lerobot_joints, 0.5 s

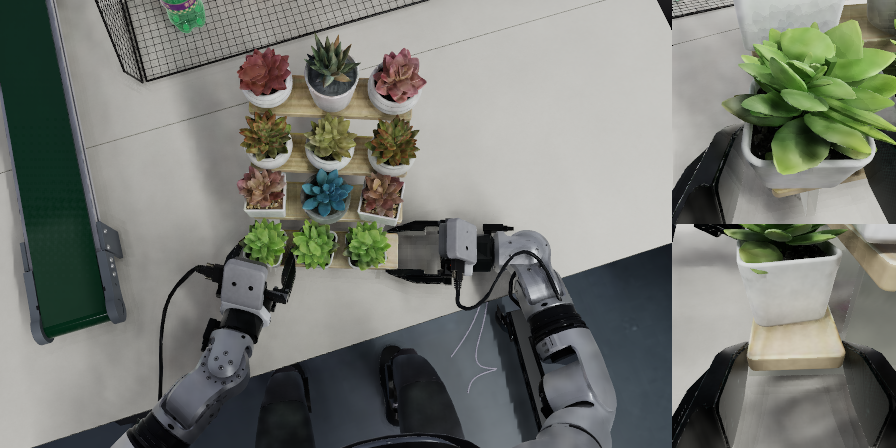R joints -28 -35 21 28 32 -15 71, 279 -71 39, 19 96 -19, 98 -19 -1, 51. L joints -11 56 -31 -31 -54 16 27, 302 99 59, 87 -34 -36, -37 -93 0, 58. Camera 144 29 825, 23 -3 -97, -14 -99 0
{"right_j1.pos": -27.6, "right_j2.pos": -35.2, "right_j3.pos": 20.7, "right_j4.pos": 28.3, "right_j5.pos": 32.1, "right_j6.pos": -14.9, "right_j7.pos": 71.4, "right_grip.pos": 62, "left_j1.pos": -11.1, "left_j2.pos": 55.8, "left_j3.pos": -31.2, "left_j4.pos": -31.3, "left_j5.pos": -54.0, "left_j6.pos": 16.1, "left_j7.pos": 26.8, "left_grip.pos": 71}

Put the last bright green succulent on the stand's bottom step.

{"right_j1.pos": -27.6, "right_j2.pos": -35.2, "right_j3.pos": 20.7, "right_j4.pos": 28.3, "right_j5.pos": 32.1, "right_j6.pos": -14.8, "right_j7.pos": 71.4, "right_grip.pos": 81, "left_j1.pos": -0.2, "left_j2.pos": 61.9, "left_j3.pos": -28.5, "left_j4.pos": -38.2, "left_j5.pos": -52.5, "left_j6.pos": 10.9, "left_j7.pos": 27.1, "left_grip.pos": 72}
